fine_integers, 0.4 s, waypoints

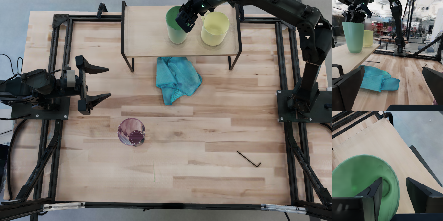R 248 -25 248, 22 52 -82, 86 -51 -9, 32. L 23 217 204, 15 -99 0, -99 -15 6, 80. Camera -263 23 1019, 23 0 -97, 1 -100 0
24751,-2494,24814,-23559,-12998,-6607,3205,2348,21658,20443,13448,-10832,12772,7980

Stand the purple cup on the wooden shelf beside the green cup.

24151,-3493,26233,-23611,-13026,-6588,3998,2344,21656,20429,13451,-10834,12766,7980
